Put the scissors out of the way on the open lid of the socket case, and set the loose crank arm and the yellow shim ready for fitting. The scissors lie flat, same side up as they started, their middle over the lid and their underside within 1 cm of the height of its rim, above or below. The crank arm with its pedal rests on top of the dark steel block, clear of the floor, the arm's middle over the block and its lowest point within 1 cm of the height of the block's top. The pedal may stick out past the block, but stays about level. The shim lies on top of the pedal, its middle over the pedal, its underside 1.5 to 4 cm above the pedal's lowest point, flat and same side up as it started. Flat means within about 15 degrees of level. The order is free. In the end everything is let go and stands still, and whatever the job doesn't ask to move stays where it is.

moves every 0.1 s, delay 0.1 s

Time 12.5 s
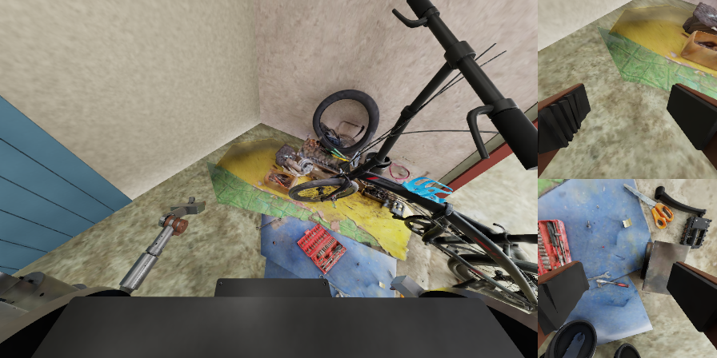C549 R643715264513599509561500421072e602631187 L385698377501568573600498501072e380649245 E500548

hold
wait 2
R500507500e500508501 L500507500e500507500
R501514500e500514500 L500514500e500514500
R500518500e501518500 L500518500e500518500
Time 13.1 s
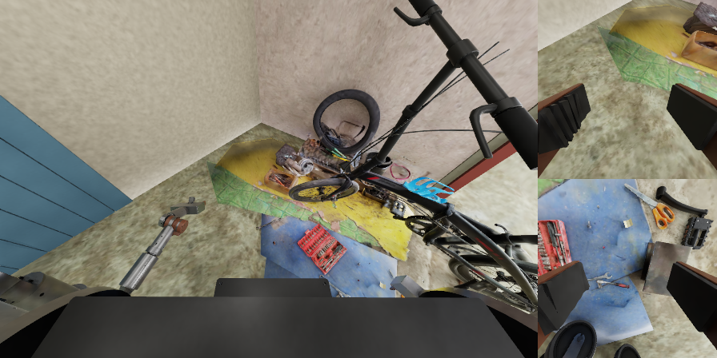C549 R644718261513599509560500420072e603633185 L388700377501568573600498500072e382651245 E500548

R500518500e500518500 L500518500e500518500
R500518500e500518501 L500518500e500518500
R500518500e500518500 L500518500e500518500
R500518500e500518500 L500518500e500518500
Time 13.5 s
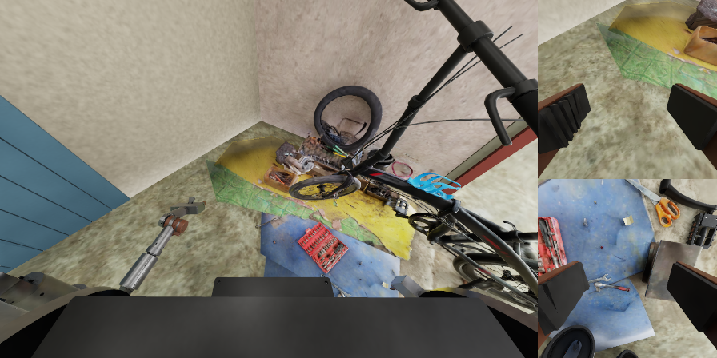C549 R640716262513599509559500420072e598631186 L384699378502568573600498499072e378650247 E500548

R500518500e500518500 L500518500e500518500
R500518500e500518500 L500518500e500518500
R500518500e500518500 L500518500e500518500
R500518500e500518500 L500518500e500518500
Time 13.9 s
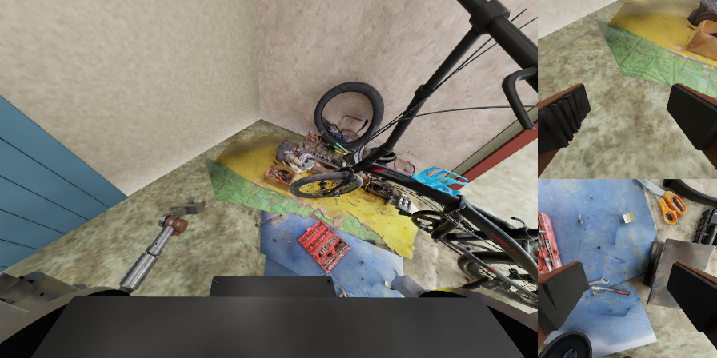C549 R644717263512599509560500420072e604632186 L387700376501568573600498501072e382650245 E500548

R500518500e500518500 L500518500e500518500
R500518500e500518500 L500518500e500518500
R500518500e500518500 L500518500e500518500
R500518500e500518500 L500518500e500518500
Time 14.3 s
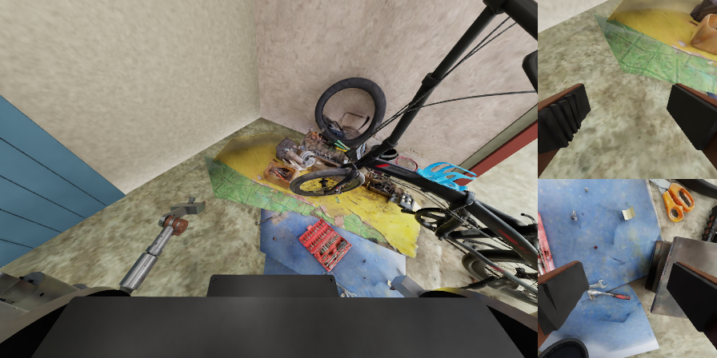C549 R649717264512599510562500421072e609632186 L390700372499568573600498502072e387650241 E500548

R500518500e500518500 L500518500e500518500
R500512500e500512500 L500513500e500512500
R500506500e500506500 L500506500e500506500
R500503500e500503500 L500503500e500503500
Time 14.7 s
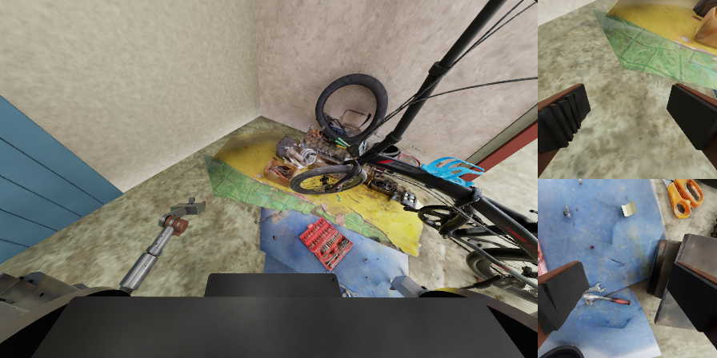C548 R646714261513599509559500419072e604629185 L390697378502569573600498499072e383647247 E500548

R500503500e500504500 L500503500e500504500
R500503500e500505500 L500503500e500505500
R500503500e501506499 L500503500e500506500
R500503500e501505500 L500503500e500505500
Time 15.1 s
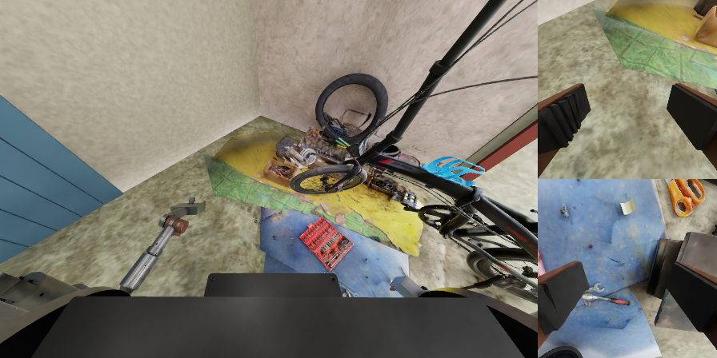C548 R646715261512599509559500419072e604629185 L390697378502569573600499499072e383647247 E500548

R500502500e500504500 L500502500e500504500
R500503500e500505500 L500502500e499505500
R500503500e501506500 L500503500e499506500
R500504500e501504500 L500504500e500504500
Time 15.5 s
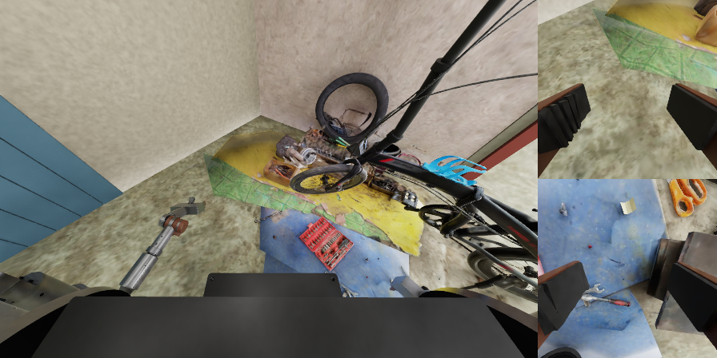C548 R642716264512599509561500420072e601630188 L384699378500568573600499501072e379649246 E500548

R500503500e501503500 L500503500e500503500
R500502500e500504500 L500503500e500504500
R500502500e500505500 L500503500e500505500
R500503500e501506500 L500503500e500506500
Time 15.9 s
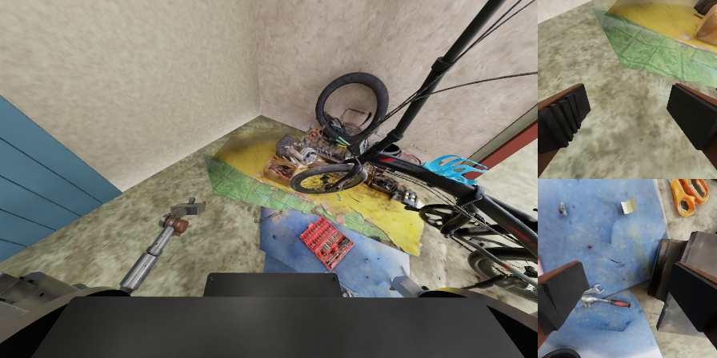C548 R642716265512599509561500420072e601631188 L384699378501568573600499501072e379649246 E500548

R500504500e500505500 L501503500e500505500
R500503500e500504501 L501502500e500503500
R500503500e501505500 L500503500e500504500
Re501504500 Le500504500
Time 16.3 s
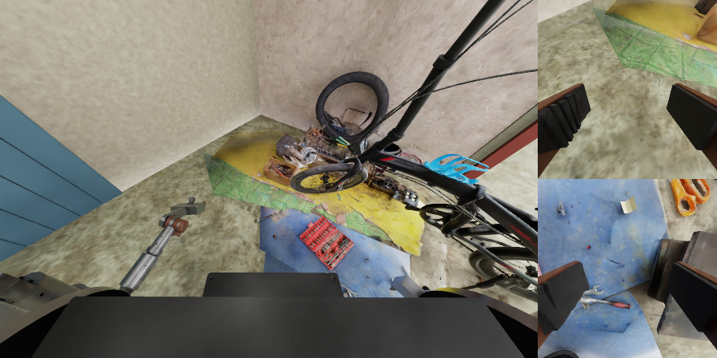C548 R642716264512599509560500420072e601631188 L384699378500568573600499501072e379649246 E500548

Re500503500 Le500502500
Re500501501 Le500500500
Re501501501 Le500500500
Re501501500 Le500500500
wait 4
R513502510499491500500
R525505520498482501500
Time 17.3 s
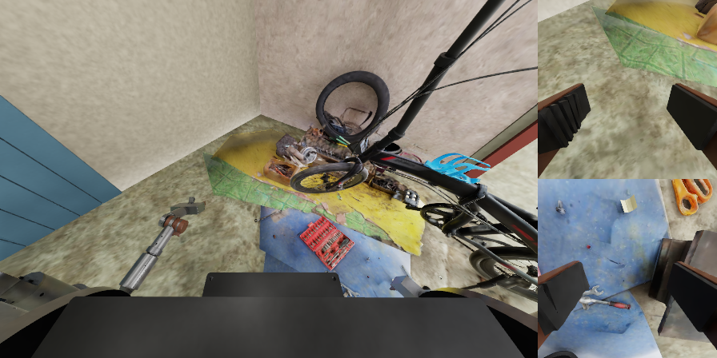C549 R647717263512599509562500422072e608632187 L389699377501568573600499500072e383650245 E500548

R535508525498477502500
R540511525497475502500
R543513522497474501500
R544515520497474501500
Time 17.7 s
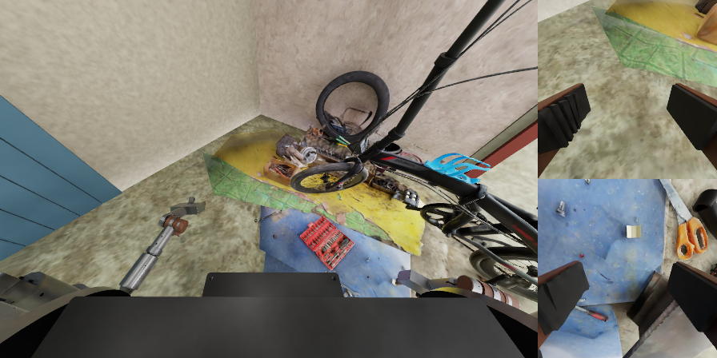C549 R661721272506599508585499447072e632633194 L389699377501568573600499500072e383650245 E500548

R544517517496474501500
R544517516496474501500
R543517516496475501500
R542517516496475500500
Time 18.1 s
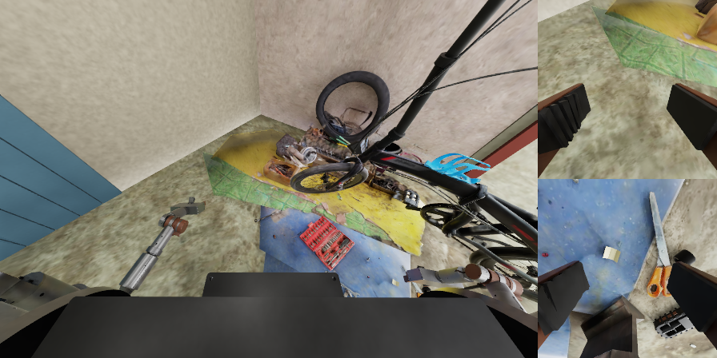C549 R679728278501600504599499484072e654630206 L389699377501568573600499500072e383650245 E500548

R536514515497479499500
R529512512498483500500
R515506507499491500500
R504501503
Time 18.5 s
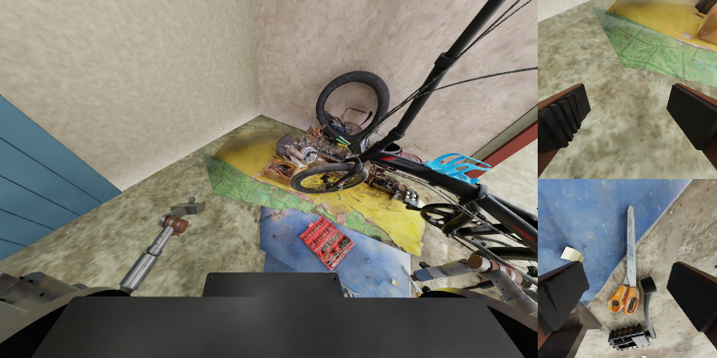C549 R693734283501600500599499513072e665628218 L389699377501568573600499500072e383650245 E500548

hold
hold
hold
R500512501500500500479
R500524503500500500479
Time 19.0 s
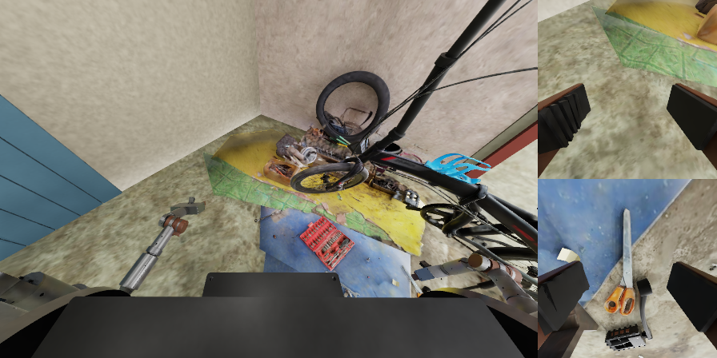C549 R693735284501600500599499513065e665628219 L389699377501568573600499500072e383650245 E500548

R499529503500500500483
R499530503500500500488
R499524502500500501495
R499518502
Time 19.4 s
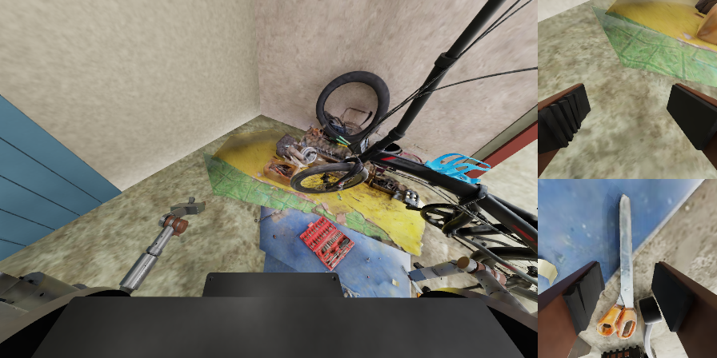C549 R693746284501600500599499514043e662632225 L389699377501568573600499500072e383650245 E500548

R499512502
R499507502
R500503501
hold
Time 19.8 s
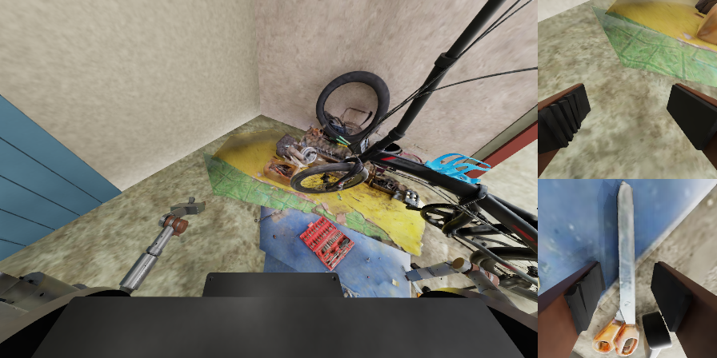C549 R693750285501600500599499514042e660634229 L389699377501568573600499500072e383650245 E500548

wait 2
R500501500
R500502500
R500501500500500500494
R500500500500500500494
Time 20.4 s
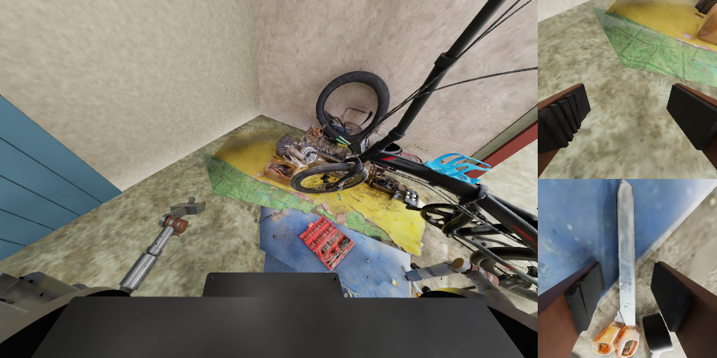C549 R693751285501600500599499514040e660635229 L389699377501568573600499500072e383650245 E500548

R500501500500500500488
R500501500500500500488
R500500500500500500488
R500500500500500500488
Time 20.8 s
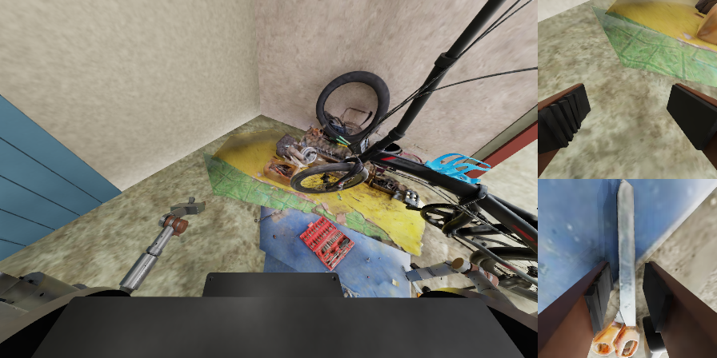C549 R693751285501600500599499514025e660635229 L389699377501568573600499500072e383650245 E500548

R500501500500500500488
R500501500500500500490
R500500499500500500491
R500500500500500500494
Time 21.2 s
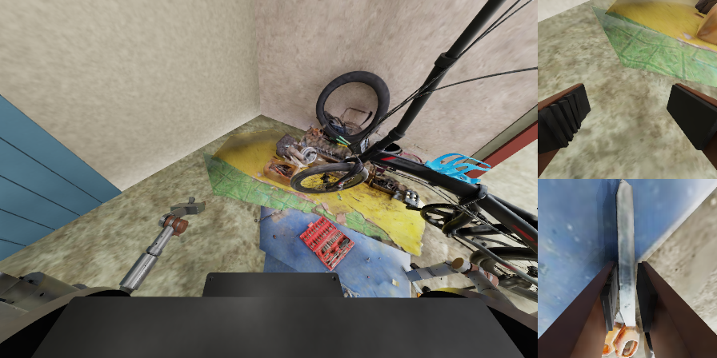C549 R693751285501600500599499514015e660635229 L389699377501568573600499500072e383650245 E500548

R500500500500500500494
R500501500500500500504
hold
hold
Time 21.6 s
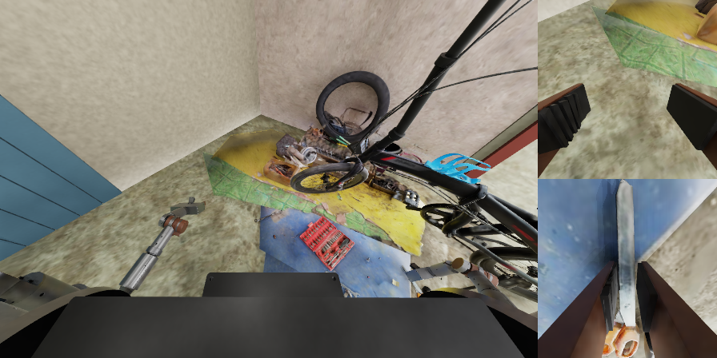C549 R693751285501600500599499514015e660634229 L389699377501568573600499500072e383650245 E500548

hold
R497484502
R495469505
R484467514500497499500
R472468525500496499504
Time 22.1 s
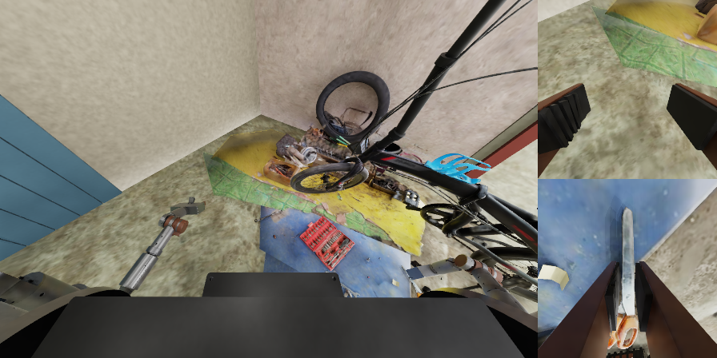C549 R690743287500600500599500514011e661633226 L389699377501568573600499500072e383650245 E500548

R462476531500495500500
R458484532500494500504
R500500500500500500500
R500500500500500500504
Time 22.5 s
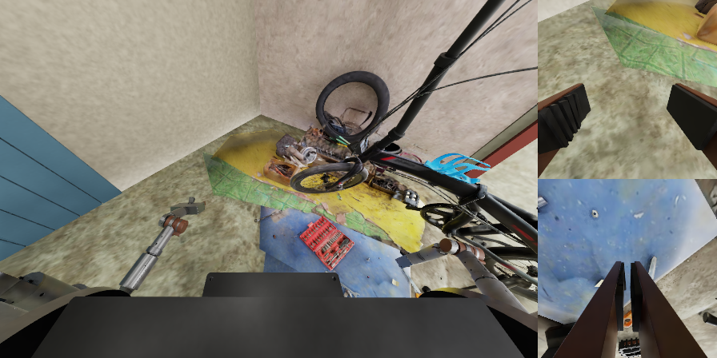C549 R677734298501600500598499520004e662633227 L389699376501568573600499500072e383650245 E500548

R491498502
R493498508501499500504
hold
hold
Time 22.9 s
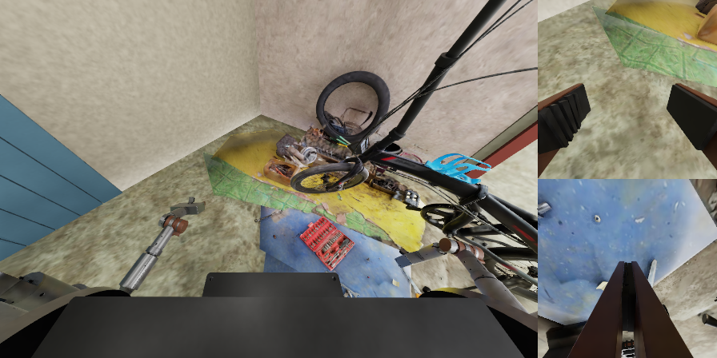C549 R677733298501600500598499520000e662633227 L389699377501568573600499500072e383650245 E500548

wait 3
R510501489500500500523
R520501479500501500523
R526502471500502500538
R529503469500502500530
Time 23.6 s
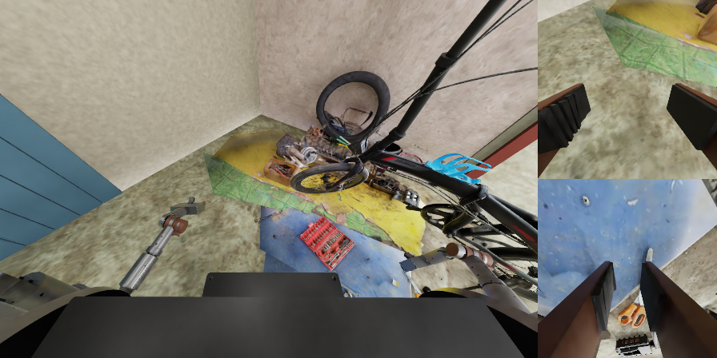C549 R682734292501600500598499519032e662631223 L389699377501568573600499500072e383650245 E500548

R526503471500502500530
R522502476500502500519
R512501487500501500505
R503500496
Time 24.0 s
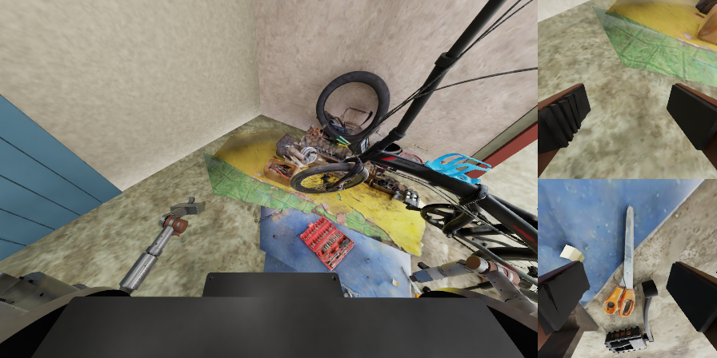C549 R691735282501600500599499517071e664628217 L389699377501568573600499500072e383650245 E500548

hold
hold
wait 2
R500512500500501500494
R499524500500502500494
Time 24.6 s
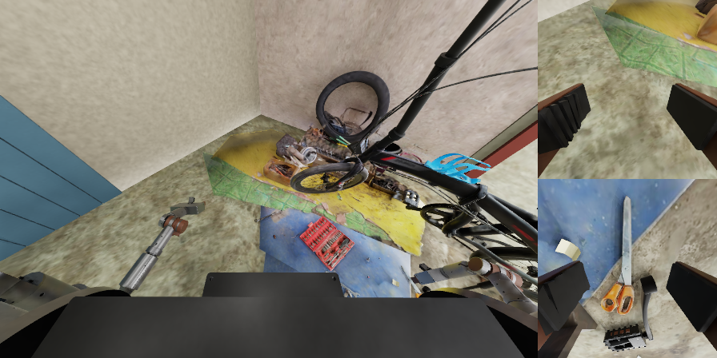C549 R692736281501600500599499516069e664628217 L389699377501568573600499500072e383650245 E500548

R498529501500502501488
R498529502500501501488
R498523502500501500488
R498518501500501500488
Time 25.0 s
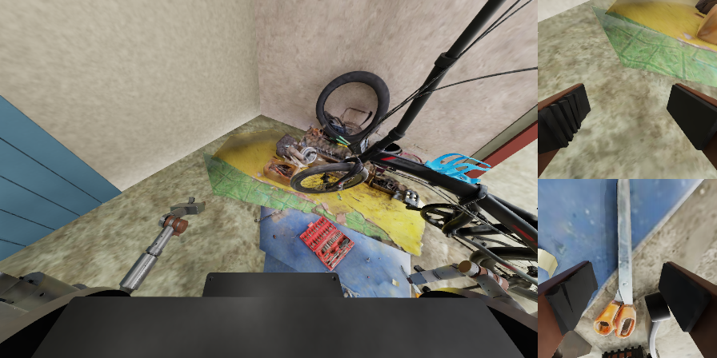C549 R692747281501600500599499514054e661633223 L389699377501568573600499500072e383650245 E500548

R499512500500500500488
R499507501500500500489
R500503501500500500493
hold
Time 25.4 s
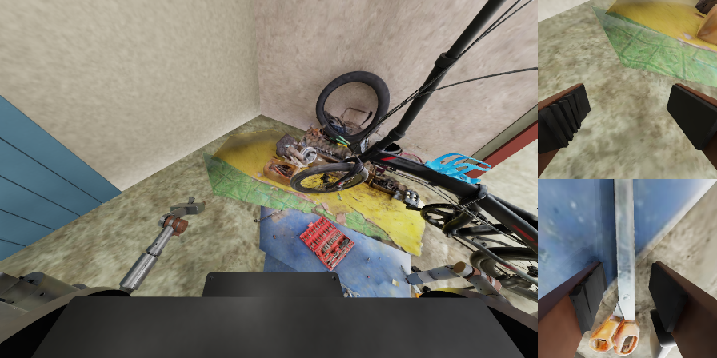C549 R692751282501600500599499514038e659634226 L389699377501568573600499500072e383650245 E500548

R499501499
hold
hold
hold
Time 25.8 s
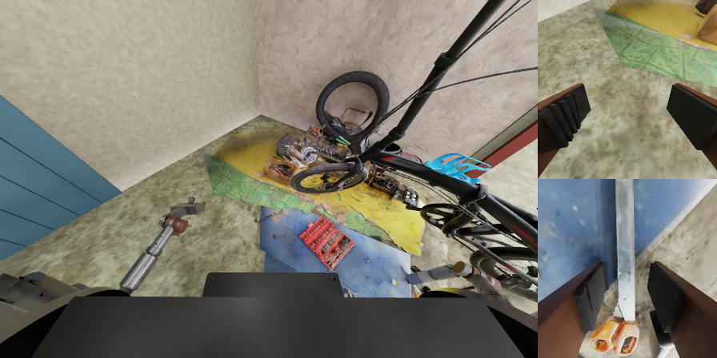C549 R692751282501600500599499514036e659634226 L389699377501568573600499500072e383650245 E500548

hold
hold
R499502500
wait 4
R500500500500500500493
R500500500500500500493
R501500500500500500486
R501501500500500500486
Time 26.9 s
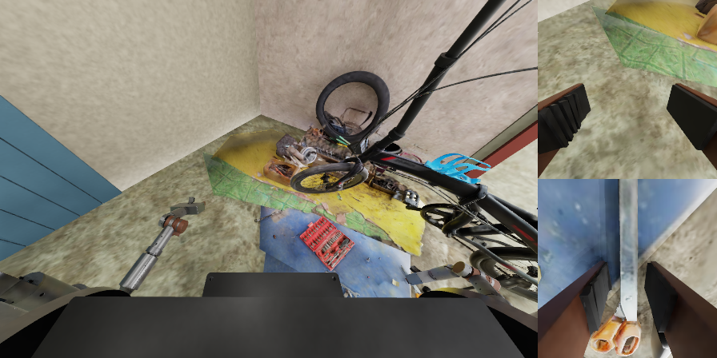C549 R691751282500600500599500514027e659635226 L389699377501568573600499500072e383650245 E500548

R500501500500500500486
R500500500500500500488
R498500499500500500490
R499499500500500500494
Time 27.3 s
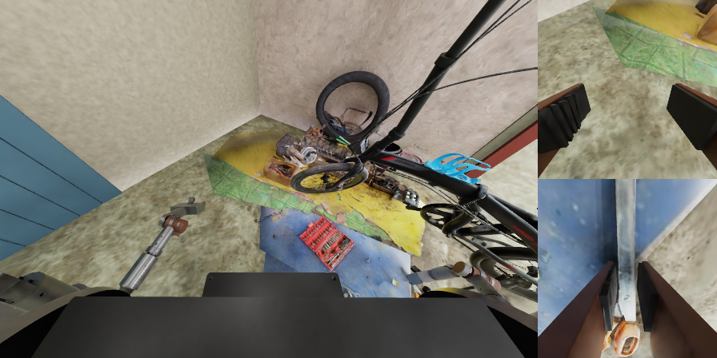C549 R692751282501600500599499514016e659635226 L389699377501568573600499500072e383650245 E500548

R500500500500500500494
R500500500500500500493
hold
hold
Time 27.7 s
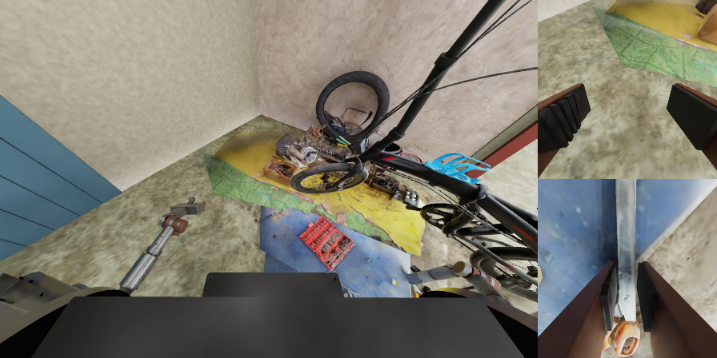C549 R692750282501600501599499514016e659634225 L389699377501568573600499500072e383650245 E500548

hold
R500498500
R500496500
R500494500
R500493500
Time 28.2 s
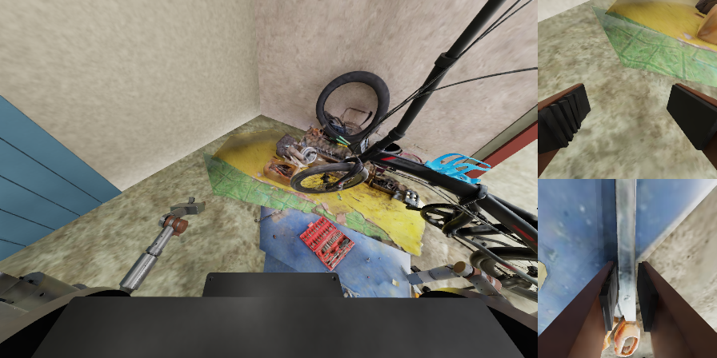C549 R691750282500600500599499514016e659634224 L389699377501568573600499500072e383650245 E500548

R501490499
R501488499
R501493500
hold
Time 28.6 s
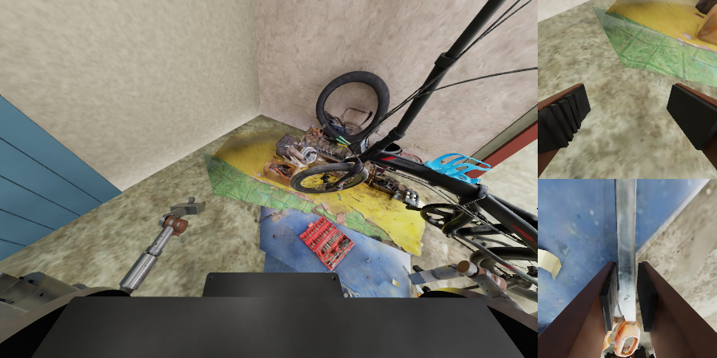C549 R691746281501600500599499514016e660633222 L389699377501568573600499500072e383650245 E500548

hold
hold
R496490504
R493480507
R484476519500497500490
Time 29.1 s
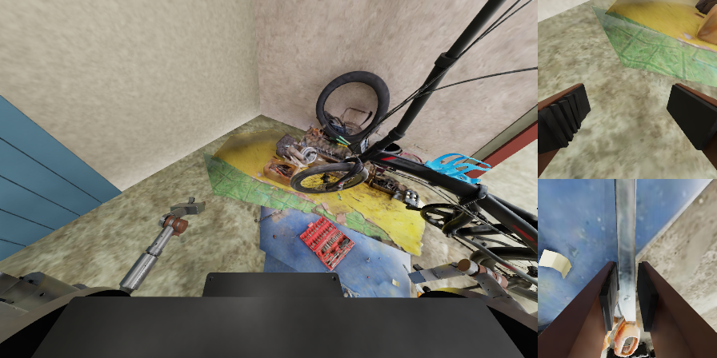C549 R690742283500600500599500514016e661632221 L389699377501568573600499500072e383650245 E500548

R476476528500495500490
R469479533501495500490
R465483533500495500490
R461488532500495500490
